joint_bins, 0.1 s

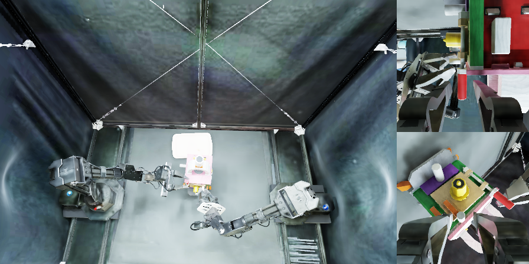R joints 22 18 19 -70 71 -4, 28 -26 149, 80 40 -45, 5 70 71, 29. L joints 20 -4 57 32 -49 -17, 58 52 175, -8 -98 -18, 100 -8 2, 28. Camera -212 12 1254, 44 -1 -90, 2 -100 2

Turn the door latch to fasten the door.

128 128 128 128 128 128 109 128 128 128 128 128 128 110
